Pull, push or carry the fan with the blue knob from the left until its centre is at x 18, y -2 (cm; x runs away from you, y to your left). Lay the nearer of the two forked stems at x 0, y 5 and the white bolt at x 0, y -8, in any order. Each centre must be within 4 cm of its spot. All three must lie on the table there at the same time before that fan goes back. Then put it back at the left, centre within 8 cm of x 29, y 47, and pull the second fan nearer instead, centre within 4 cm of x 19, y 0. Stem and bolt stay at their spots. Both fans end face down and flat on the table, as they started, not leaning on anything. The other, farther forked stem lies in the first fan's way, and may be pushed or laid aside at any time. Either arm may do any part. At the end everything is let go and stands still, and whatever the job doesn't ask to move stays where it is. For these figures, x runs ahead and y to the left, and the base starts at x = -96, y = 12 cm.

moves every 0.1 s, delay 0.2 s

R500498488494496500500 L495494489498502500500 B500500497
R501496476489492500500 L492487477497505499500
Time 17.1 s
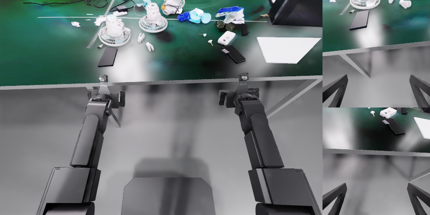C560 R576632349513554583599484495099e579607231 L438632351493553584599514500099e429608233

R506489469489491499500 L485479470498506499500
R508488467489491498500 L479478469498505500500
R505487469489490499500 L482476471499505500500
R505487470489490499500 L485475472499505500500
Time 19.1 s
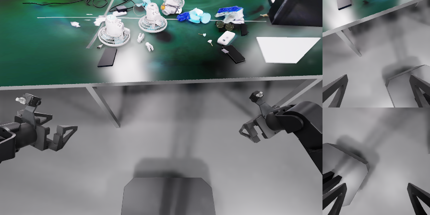C560 R578626304486595526587499549099e617585219 L417605300525573563592502461099e391577193

R502500498499498497500 L497491490499502500500
R502498502 L498492492
R500498503e512487508 L498492493500502500500
R500498503e514484509 L498493493500503500500
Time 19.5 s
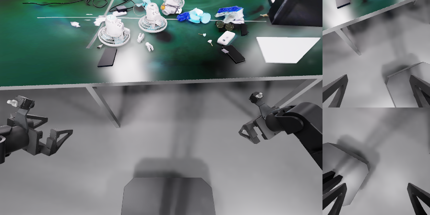C560 R578626303486596526587500549099e620582220 L415603297527574562591501459099e389574191

R503498500 L498493493
L498493494500502500500
R498501500 L500494495
R498501500e507492505 L500495498
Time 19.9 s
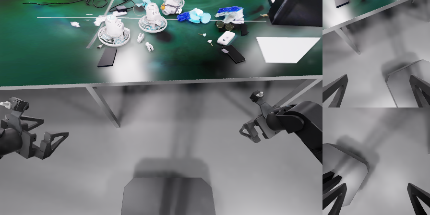C560 R578625304486595527587499549099e623579222 L414602294528575560590500457099e388571189

Re507492504 L501496500
R503499500 L502496500
L502497499
L502497499
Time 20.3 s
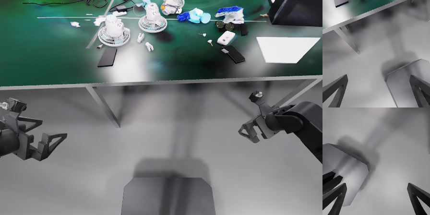C560 R578625304486595526587500549099e624578223 L414602294528575560590500457099e388570188

hold
hold
hold
hold
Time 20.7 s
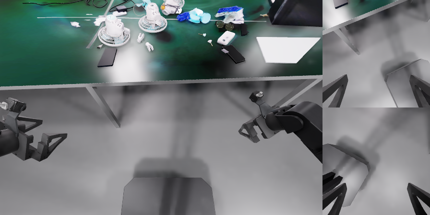C560 R578625304486595527588500548099e625577223 L414601294529575560590500456099e388570188

hold
B505500500
B510500500
B515500500
B519499500
B520499500
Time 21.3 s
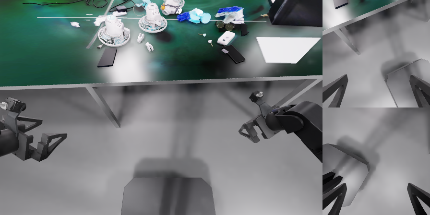C560 R578625304486595526588500548099e625577223 L414601294529575560590500456099e388570189

B521499500
B521499500
B521499500
B520499500
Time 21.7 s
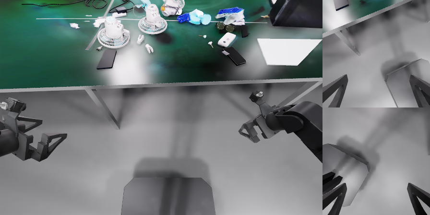C559 R583627302486595527587500549099e630579221 L420602291529575560590500456099e393571186

B520499500
B520498500
B520498500
B521498500
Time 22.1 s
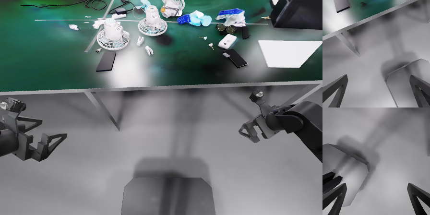C560 R581624304485595526587500549099e628576224 L418600292529575560590500457099e391569187

B521498500
B521498500
B521498500
B520498500
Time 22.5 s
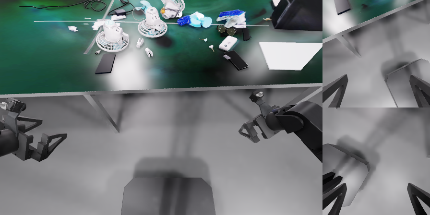C560 R578627304485595526587500550099e627579224 L415602290528575561591500458099e390571184

B520498500
B520498500
B520498500
B520498500
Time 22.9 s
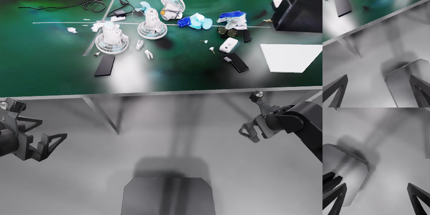C559 R584627303485595526587500549099e631579223 L420602292529575560590500457099e394571186

B521498500
B521498500
B521498500
B521497500
